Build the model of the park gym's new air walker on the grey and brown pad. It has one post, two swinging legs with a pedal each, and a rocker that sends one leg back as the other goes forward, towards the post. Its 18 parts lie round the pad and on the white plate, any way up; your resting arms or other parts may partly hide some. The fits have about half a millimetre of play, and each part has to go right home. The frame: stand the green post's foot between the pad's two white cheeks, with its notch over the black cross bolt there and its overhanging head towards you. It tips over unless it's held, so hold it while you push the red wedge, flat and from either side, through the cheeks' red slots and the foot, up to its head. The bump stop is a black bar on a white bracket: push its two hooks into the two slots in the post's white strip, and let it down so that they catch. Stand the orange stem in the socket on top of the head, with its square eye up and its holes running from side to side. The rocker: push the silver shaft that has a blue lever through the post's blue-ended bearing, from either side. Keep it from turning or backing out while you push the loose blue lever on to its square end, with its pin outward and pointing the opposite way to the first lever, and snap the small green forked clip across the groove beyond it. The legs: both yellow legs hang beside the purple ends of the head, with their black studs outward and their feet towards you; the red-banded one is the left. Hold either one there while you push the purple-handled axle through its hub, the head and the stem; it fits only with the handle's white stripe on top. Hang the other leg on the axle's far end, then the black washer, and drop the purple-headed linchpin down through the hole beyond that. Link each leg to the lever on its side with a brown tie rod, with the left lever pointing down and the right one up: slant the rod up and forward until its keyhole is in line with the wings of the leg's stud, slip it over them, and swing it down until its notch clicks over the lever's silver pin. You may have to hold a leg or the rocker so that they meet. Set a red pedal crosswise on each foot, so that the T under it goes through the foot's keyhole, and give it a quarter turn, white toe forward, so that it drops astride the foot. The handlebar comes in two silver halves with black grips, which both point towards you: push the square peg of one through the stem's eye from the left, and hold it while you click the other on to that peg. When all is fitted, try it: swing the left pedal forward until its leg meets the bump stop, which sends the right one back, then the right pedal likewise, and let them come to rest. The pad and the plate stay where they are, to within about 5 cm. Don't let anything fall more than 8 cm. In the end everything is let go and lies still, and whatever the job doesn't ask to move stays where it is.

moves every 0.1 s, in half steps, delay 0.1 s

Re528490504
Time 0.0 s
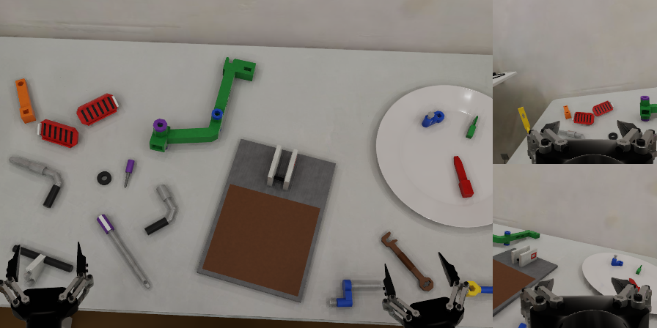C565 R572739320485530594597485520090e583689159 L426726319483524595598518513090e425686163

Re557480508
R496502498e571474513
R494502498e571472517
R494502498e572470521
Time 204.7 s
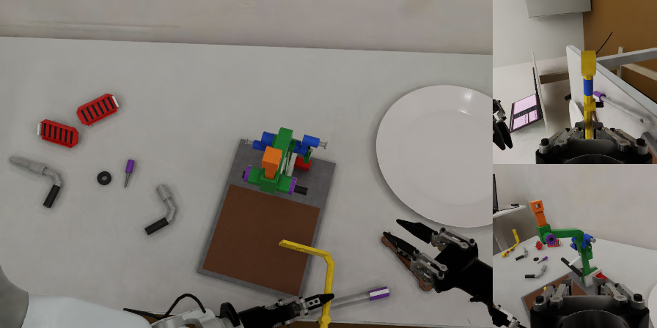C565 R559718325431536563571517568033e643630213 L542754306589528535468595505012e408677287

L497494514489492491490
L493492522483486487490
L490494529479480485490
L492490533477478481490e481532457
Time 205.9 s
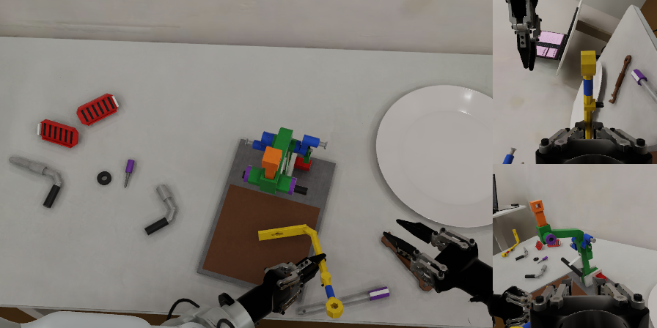C565 R559718325431536563571517568033e643630213 L538748322578517559511591459012e404689273

L496486524478478477490
L496488524479478479490
L494486526477478479490
L496486526476478478490
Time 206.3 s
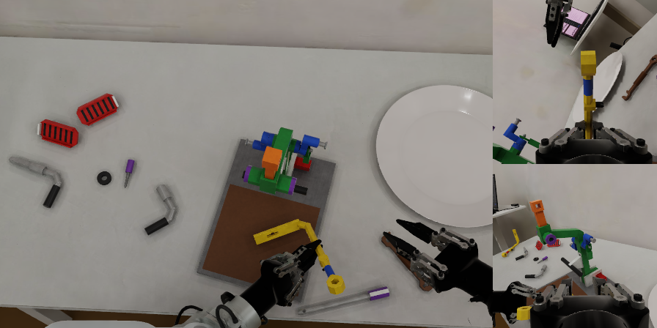C565 R559718325431536563571517568033e643630213 L536746328570517569531580449012e405693268

L496486526478478477490
L496488524478478477490
L494486524478478477490
L494486524478478477490
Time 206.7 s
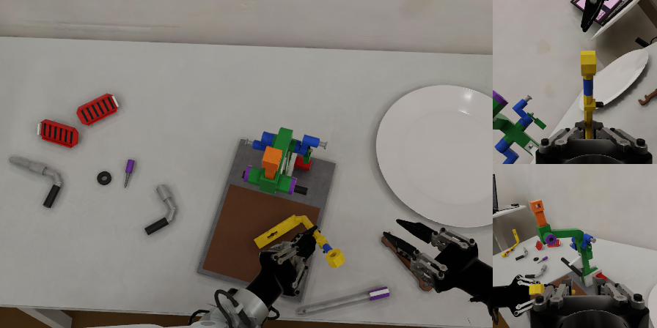C565 R559718325431536563571517568034e643630213 L535744333561518577551565444012e408697264

L494486524476476478490
L495488522477476479490
L495488522479478479490
L493492520480478477490
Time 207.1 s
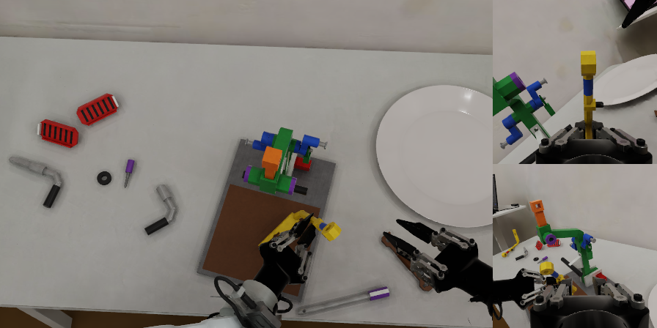C565 R559718325431536563571517568034e643630213 L533742338551523583569546445012e411701260

L493494518480476477490
L499498508487486487490
L496496506487486487490
L491500509483480483490
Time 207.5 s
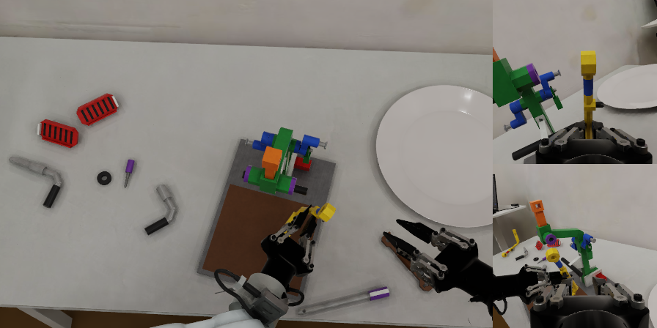C565 R559718325431536563571517568034e643630213 L532741341543527586581530450012e416705256

L496496506481476479490
L494496506481474479490
L494496504481476479490
L494498502483478481490
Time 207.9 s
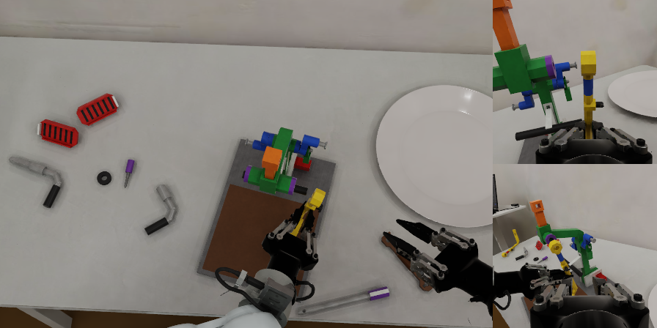C565 R559718325431536563571517568034e643630213 L531741343532534589592512462012e422709251

L494498502487482485490
L498498500491488489490
L498498500496494494490
hold
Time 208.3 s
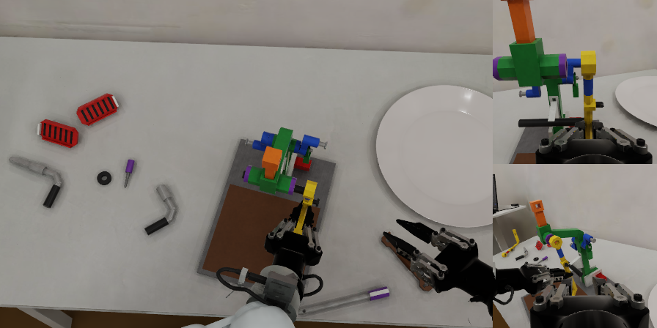C565 R559718325431536563571517568034e643630213 L530740343526538589596501472012e427712247

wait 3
L494502500
L488502501
L488502501
L488502501
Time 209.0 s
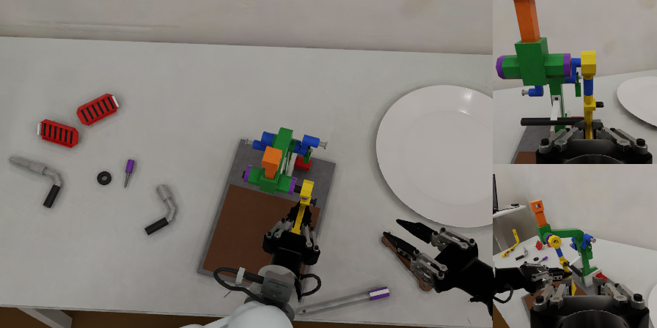C565 R559718325431536563571517568034e643630213 L529740343525539589596500473012e426712247

L486502503
L488504503
L494502500
hold
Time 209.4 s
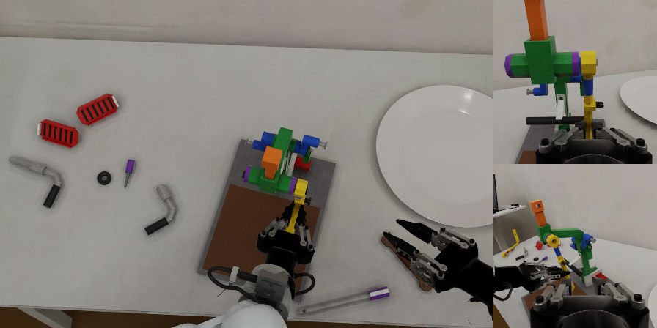C565 R559718325431536563571517568034e643630213 L527741344525539589596500473012e424712246

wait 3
R504510496500494498500
R508520493500488494500
R516534493501480490500
R518540493503472488500
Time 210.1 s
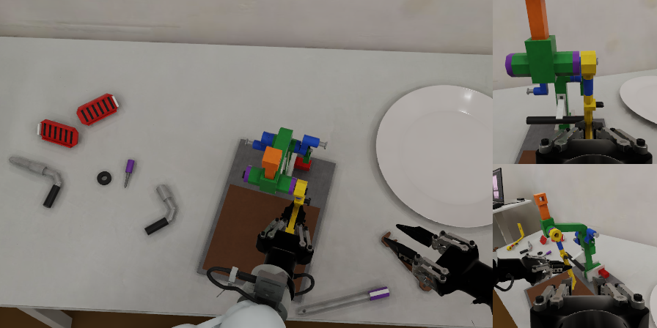C565 R559721323428538558566516573034e643631214 L527741344525539589596500473012e424712246

R524548494503470486500
R524548496505468486500
R524548496505468486500
R524546496503468486500
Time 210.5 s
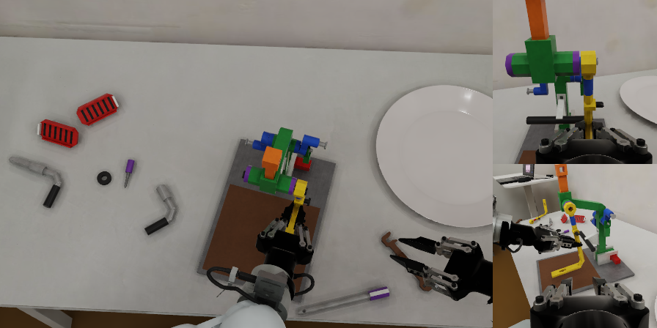C565 R563731319420545540549508587034e643637219 L526741344525539589596500473012e424712246

R522546497503468484500
R520544499503468484500
R518542499503468486500
R518542499503468488500
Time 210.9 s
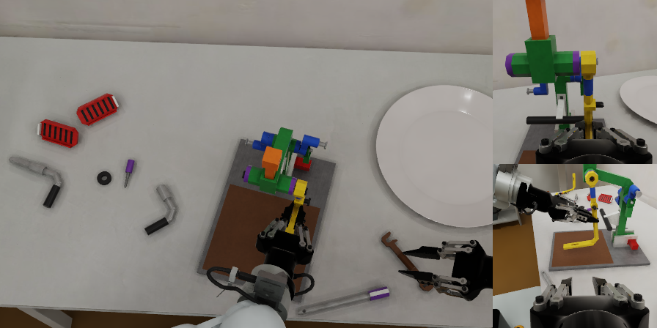C565 R568741316419554521527503596034e642645226 L526741344525539589596500473012e424712246

R520544499501468486500
R520544499501468486500
R516540501503468486500
R512536501501472488500
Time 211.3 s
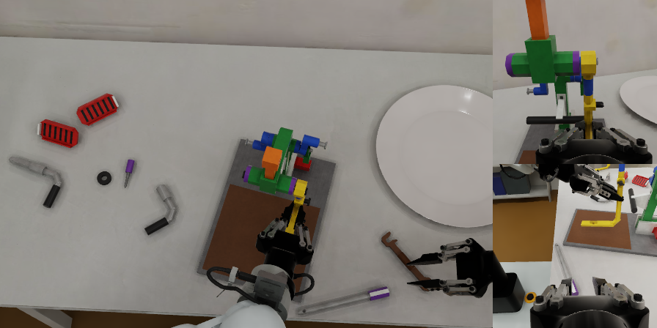C565 R573751313422563502504501600034e639651234 L526741344525539589596500473012e424712246

R506526502501480492500
R506522502502484494500
R508520497500486494500
R506516500500488494500
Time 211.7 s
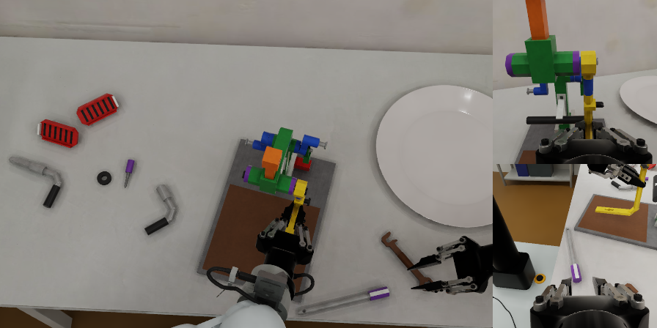C565 R575757312427568491489501599034e637656241 L526741344525539589596500473012e424712246

R504514500500490496500
R504510500500490496500
R504512500500490496500
R504510500500490496500
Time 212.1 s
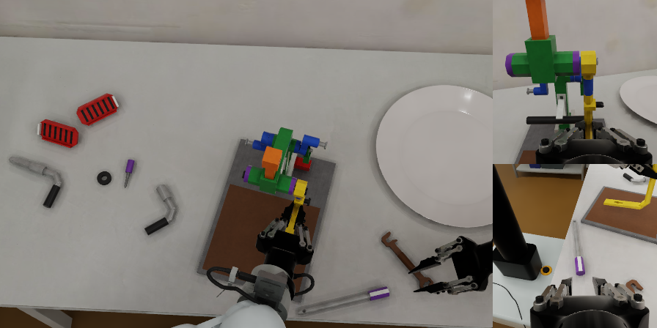C565 R577759312430570486482502598034e635657244 L526741344525539589596500473012e424712246

R504512500500492496500
R502506500
Re501490508
Re500490506
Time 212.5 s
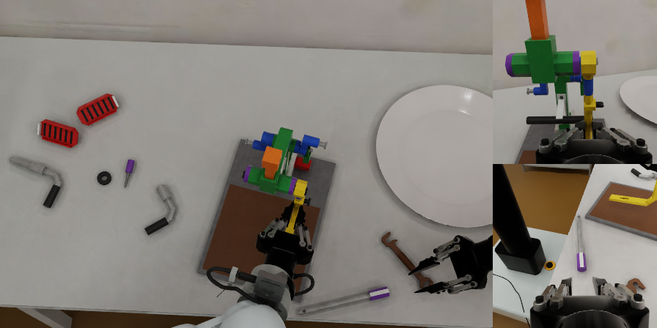C565 R577761311432571483478503597034e634658246 L527741344525539589596500473012e424712246

hold
hold
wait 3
R486506499
R472514496500498498500
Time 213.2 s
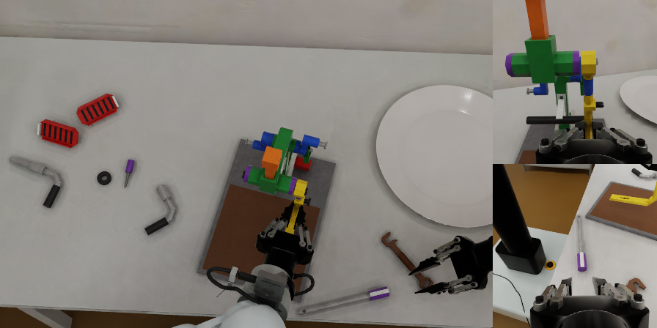C565 R577761312432572483478502597034e634657247 L527741344525539589596500473012e424712246

R457522489
R451522487500498498500
R459520487
R467518488
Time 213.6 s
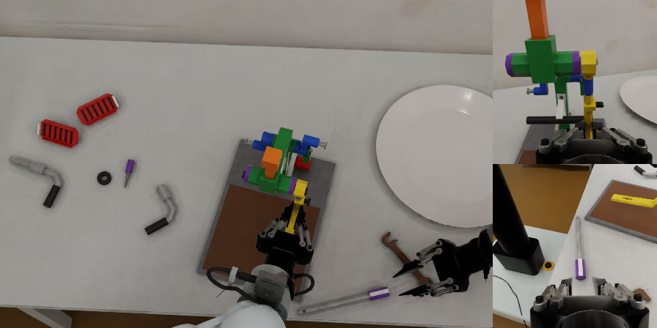C565 R570765311434573483477502597034e633658248 L527741344525539589596500473012e424712246

R475520492
R481518491
R486514493
R487514493
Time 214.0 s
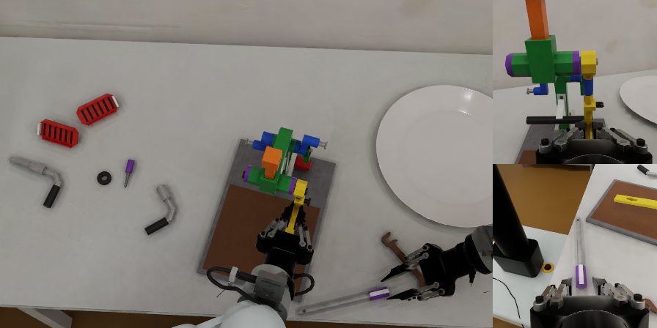C565 R566768310434573483477502597034e633660248 L527741344525539589596500473012e424712246

R486514495
R486514495e497500510
R488514495
R494506496
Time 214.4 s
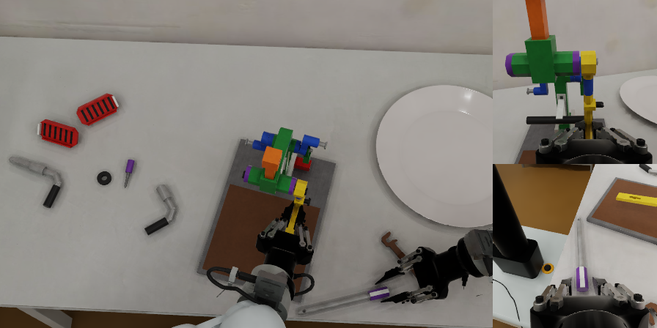C565 R564770309434573483477502597034e632660249 L527741344525539589596500473012e424712246

hold
hold
hold
R500500500500500498466
R500500500500500498466
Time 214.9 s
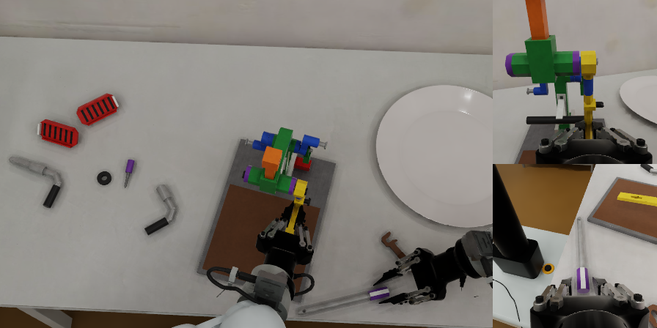C565 R563771309434573482477503597028e632660250 L527741344525539589596500473012e424712246

R500500500500500500477
R502502500500500500483
R502502500500500500483
R500502500500500500483
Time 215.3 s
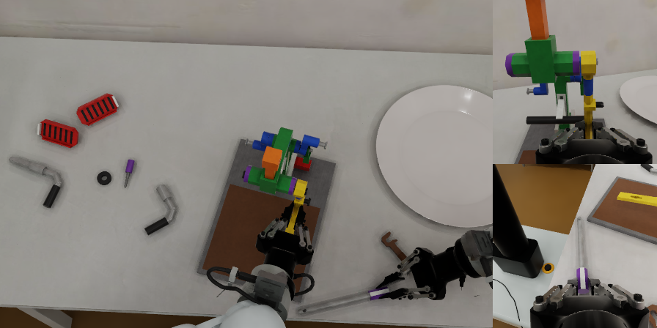C565 R563771309434573482477502597018e632660250 L527741344525539589596500473012e424712246

R500488500
R498476498
R500458500
R500448504
